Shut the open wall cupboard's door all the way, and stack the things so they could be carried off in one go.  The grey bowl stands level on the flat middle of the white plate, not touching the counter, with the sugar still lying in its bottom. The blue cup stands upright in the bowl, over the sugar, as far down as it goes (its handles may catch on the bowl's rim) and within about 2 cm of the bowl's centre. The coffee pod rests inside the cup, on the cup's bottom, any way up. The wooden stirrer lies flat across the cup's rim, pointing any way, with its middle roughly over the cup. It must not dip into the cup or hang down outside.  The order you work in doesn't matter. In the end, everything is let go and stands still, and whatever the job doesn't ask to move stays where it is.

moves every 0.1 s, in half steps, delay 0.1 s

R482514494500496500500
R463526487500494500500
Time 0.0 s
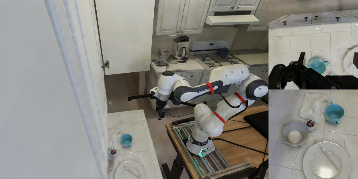C536 R542693429492600497506498400088e666617424

R443542480501490502500
R429552475501488502500
R423558473498486501500
R421560473498486501500
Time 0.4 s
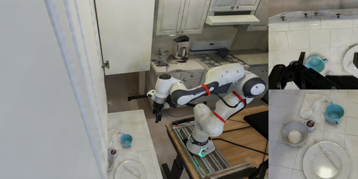C536 R534699426491600498510499401088e659614425

R419558474498486501495
R417554474496486501495
R414550473496486501495
R415550475496486501500
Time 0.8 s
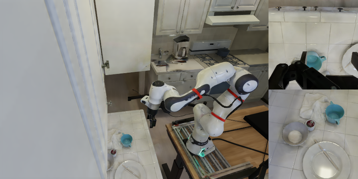C536 R524708422490599497517499401083e645609425

R413550475496484501500
R412552473498484501500
R412552473498486501500
R410554474498486501500
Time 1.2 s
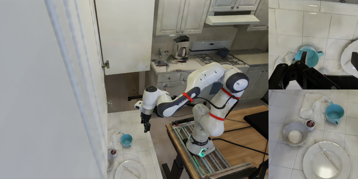C536 R514716418490599497524499403082e631606423

R410554474498486501500
R411554476499486502500
R409554476499486502494
R411554476497486503494
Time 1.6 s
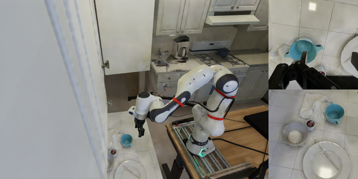C536 R503724414490599496530499405081e616606420

R409554476499484502494
R409554476499484502500
R409554476499484502500
R409554474499484502500
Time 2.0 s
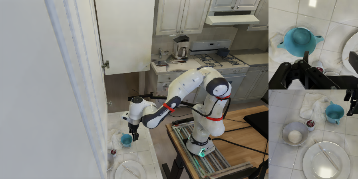C536 R493732410490599495536499407075e602609416

R407552475499484502500
R406552473499484504500
R405552469499484504500
R405552469499482504500
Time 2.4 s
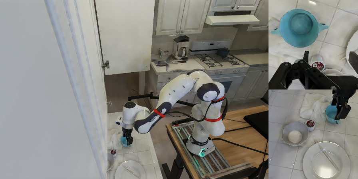C536 R482739407489599494543499410075e589613412

R403548470499480504494
R404542471499480504494
R423530481497484503495
R432530485497486503500
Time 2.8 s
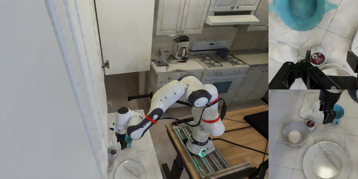C536 R470745402489599494551500414069e579619409

R441528488497488503500
R447528487497490503500
R455524487496490501500
R464524489496494501500
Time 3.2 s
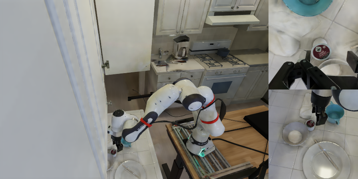C536 R464749400488599493555501417069e573624407

R471522493496496501500
R476520494
R478518495
R480518495
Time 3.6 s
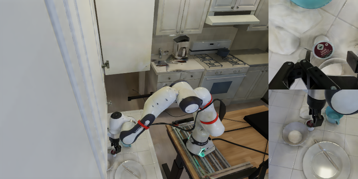C536 R462753400489599493556501417069e570627407

R480518495497496503500
R480516495
R482510496
R485506498
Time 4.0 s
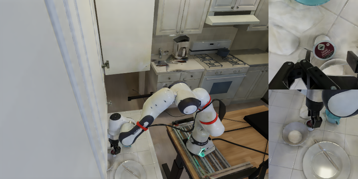C536 R461755399489599494557501418069e568628406

R485502500
R487500499
R487500499
R489500499
R489502497
R489502497
R489502499
R489500499
R489500499
R489500499
R489500499
R489500499
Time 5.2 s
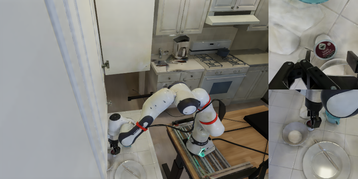C536 R460755399489599493557501418069e567629407

R491502498
R494502500
hold
hold
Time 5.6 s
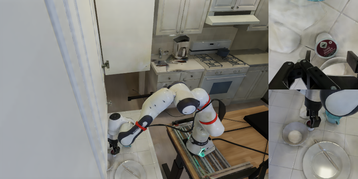C536 R459755399488599492557500418069e567629407

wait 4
R499512498
R498522494
R498524494
R498524494
R497522497
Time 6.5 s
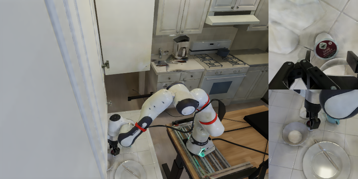C536 R459758398488599492558500418069e566631407

R498520499
R498514499
R498514499
R498516499
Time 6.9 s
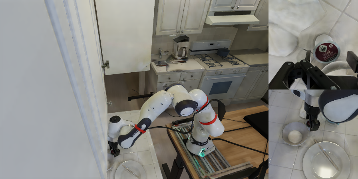C536 R459761398488599492557500418069e564632406

R498514499
R498510501
R500504500
hold
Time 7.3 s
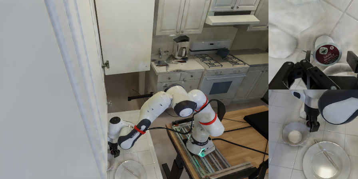C536 R458763398488599492557500418069e564633406

hold
R500500500499500498460
R500500500499500498460
R500500500499500498460
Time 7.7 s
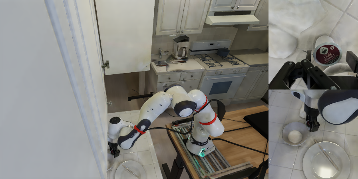C536 R458763398488599492557500418057e563633406

R502500499499500498460
R504502499499500498460
R504502499499500498460
R504502499499500498460
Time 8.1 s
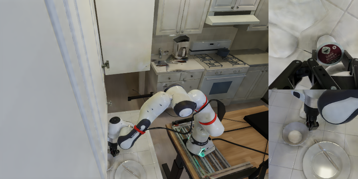C536 R458763398488599492557500418050e563633406

R504502499
R504502499
R504502499
R504502499
R504502499
R504502499
R504502499
R504502499
R508476500
R510450499
R525414516500508500490
R540380533500518500490
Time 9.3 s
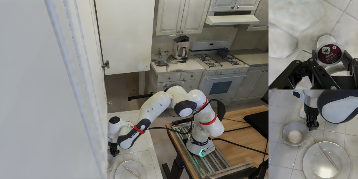C536 R458760397489599491557499418050e565631407

R560368557501532502490
R579368574502540499490
R590392576504542499490
R593416573506540498490
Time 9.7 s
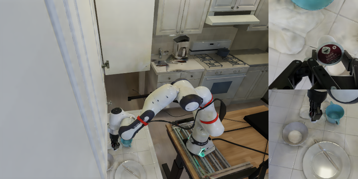C536 R463744406487599491544497410050e574623410

R592446567506538500490
R589466564506536500490
R570478546504526501490
R556492541505522503490
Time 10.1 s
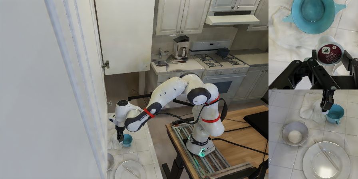C536 R473738415488599493528497404050e583617413

R546500535505518505490
R540506535506516507490
R533506531508514506490
R526504526506510507490
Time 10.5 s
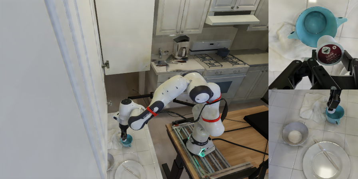C536 R478741419489599494522497402050e585615414

R520502522506508507490
R515500519506506507490
R515500517506506507490
R513502517506506507490
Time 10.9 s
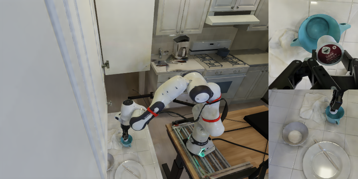C536 R480743421489599495520497402050e586615414

R511504518504506507490
R508500516504506507490
R506498515504506507490
R503494512504504507490
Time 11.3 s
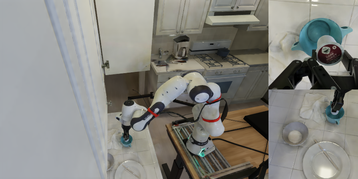C536 R482745422489599495519497402050e586615414

R501492510504504507490
R501490510504504507490
R501490510504504507490
R501490510504504507490
R501490510504504507490
R501490510504504507490
R504492509503504505490
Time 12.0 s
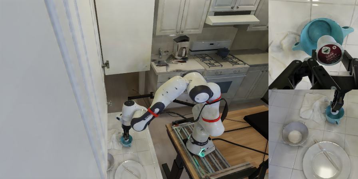C536 R481745422487599496519498402050e586615414

R505492505
R507492502
R504492499
R501494498
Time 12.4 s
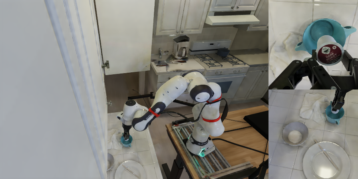C536 R482744423486599497517499401050e587614414

R501496498
hold
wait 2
R502514499
R502532501
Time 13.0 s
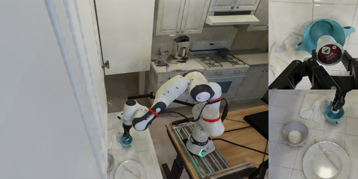C536 R482744423486599497517499402050e587614414

R503546503
R501558502
R496562501
R493560498
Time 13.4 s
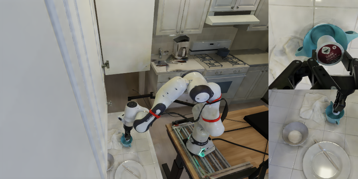C536 R484750424486599499517501401050e585615414

R491548496
R489542497
R489536499
R489532499
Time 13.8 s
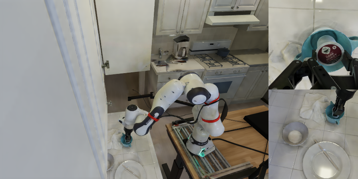C536 R484755424486599499517502401050e582617413

R489530499
R489530499
R489530499
R489530499
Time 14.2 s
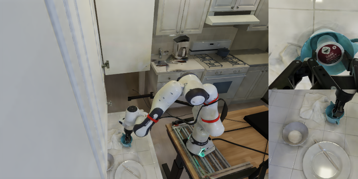C536 R484758424486599499517502401050e580618413

R489526499
R487522499
R487516499
R487514499
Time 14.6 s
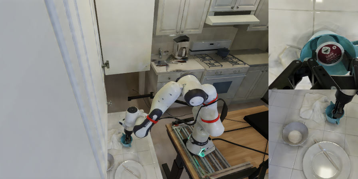C536 R484759424486599499517502401050e579619413

R487512499
R487512497
R487512497
R487512497
R487512497
R487512499
R487512499
R488510501
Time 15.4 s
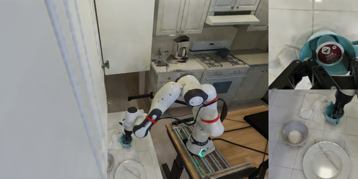C536 R484760424486599498517500401050e579619413

R490506501
R491504498
R492504500
R494504500
R494504500
R494504500
R494504500
R494504500
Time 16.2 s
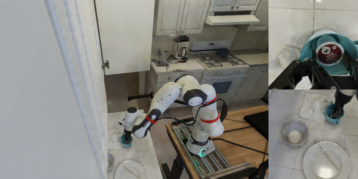C536 R483760424486599498517500401050e578620413

R494504500
R496504499
hold
hold
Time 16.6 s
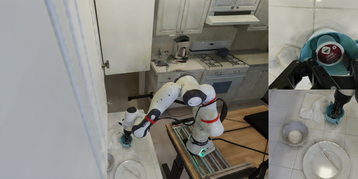C536 R483761424486599497518500402050e577620413

hold
hold
R500498500500500500514
R500500500500500500506
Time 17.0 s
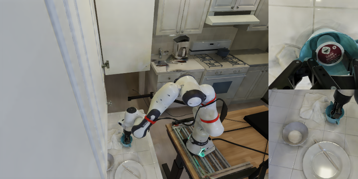C536 R483761424486599497518500402050e577620413

R500500500500500500506
hold
hold
hold
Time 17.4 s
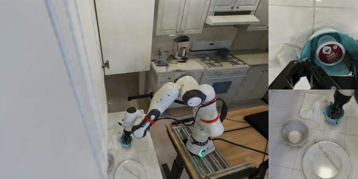C536 R482761424485599497518500402055e578620413

R504470501
R506442500
R513412486499506498500
R524390473501514496500
R531414446500526494490
R536448424500536492490
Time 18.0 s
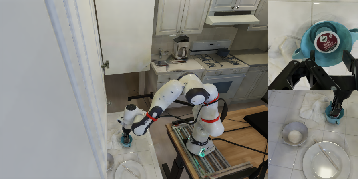C536 R480750421484599497513499401054e582617412

R541486413502542491485
R541512411503544489494
R540520415503544489489
R533520421504544491495
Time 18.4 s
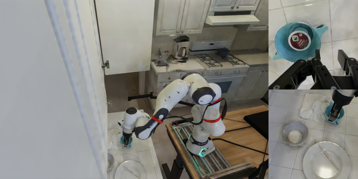C536 R483748405486599498492497400038e586615409

R528520426504544491492
R526520427506544490500
R522520426506544490494
R518518425506542492500
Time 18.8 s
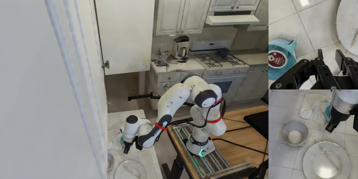C536 R486752391488599499472496404030e585616404

R514520426506540492500
R513522430508538492500
R509518456508528492500
R507522465509522494500
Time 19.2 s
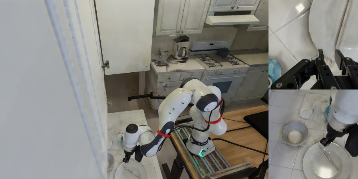C536 R488755378490600500455496411027e584618399

R506524474509520494500
R508524475509518494500
R509522479507516494500
R508520483507512496500
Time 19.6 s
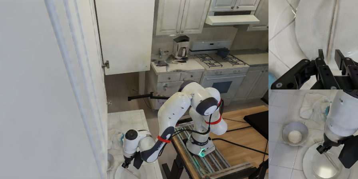C536 R488759373492600501449497414027e582620395

R507518488507510496500
R506516492505508497500
R504516493505506497500
R504516493505506497500
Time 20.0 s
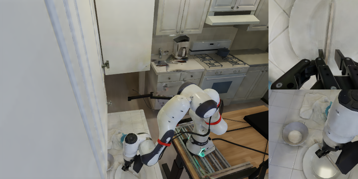C536 R488761371493600502447498415027e580622393

R506516490504506499500
R505516488504506499500
R506510490504506499500
R502506493504506499500
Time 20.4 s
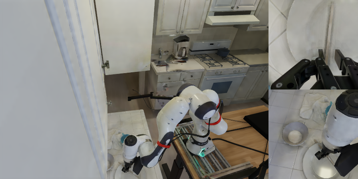C536 R489764370494600503446499416027e579623392

R501502498
hold
hold
R504500499
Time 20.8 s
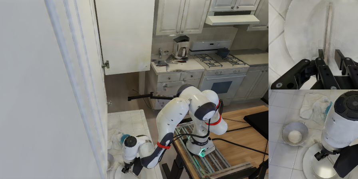C536 R489764370494600503446499416027e579624392

R504500499
R504500501
R504498501
R503498503
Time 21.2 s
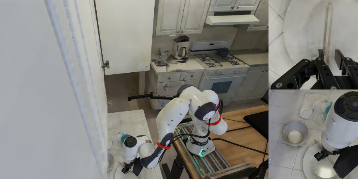C536 R489764369493600503445499416027e579624392

R503498503
R503498503
R503498503
R503504503
R502510506
R498516509502504499500
R498514509
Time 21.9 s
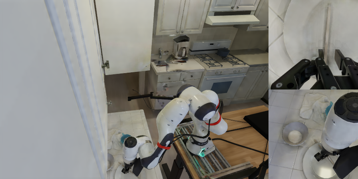C536 R489765369494600504444500417027e579624391

R496516507
R495516505
R495514503
R494510502
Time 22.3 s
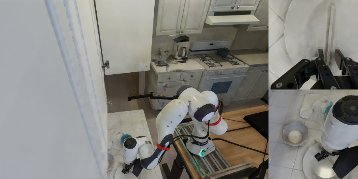C536 R489767370495600505444501417027e578625391

R494506502
R494502502
R494500502
R496500501
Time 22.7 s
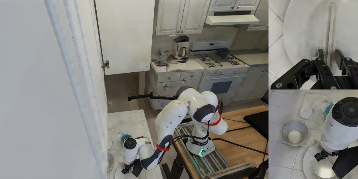C536 R489768370494600505444501417027e577626390

hold
hold
R501502502500500500473
R500504500500500500473
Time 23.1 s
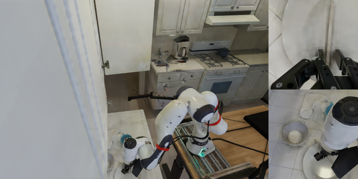C536 R488768370494600504443500418025e577626390

R500502500500500500475
R502502499500500500485
R502500499500500500495
hold
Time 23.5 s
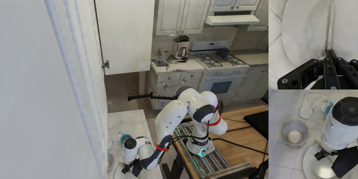C536 R488768370494600505443500418004e578625391

hold
R504472501
R506446500
R509416518
R514394538501498496496
R519406563500498494496
R522426583502496491496
